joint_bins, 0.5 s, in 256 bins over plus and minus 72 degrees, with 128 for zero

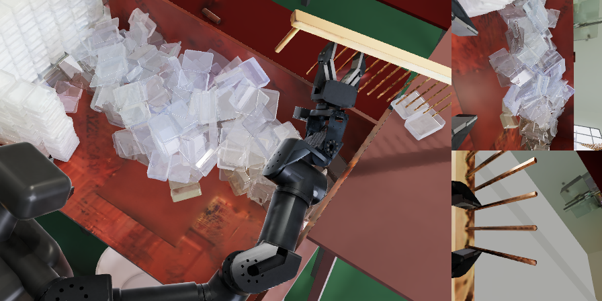R joints -80 -37 74 -59 68 22 -20, 753 -235 580, 76 37 53, -62 67 42, 61. L joints 72 13 7 -150 10 5 -1, 248 233 152, 94 -14 -31, -15 -99 -1, 107. Camera -42 -631 1457, 41 38 -83, 69 -73 0

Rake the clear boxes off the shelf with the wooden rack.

135 113 128 102 130 136 138 46 128 128 128 128 128 128 128 255
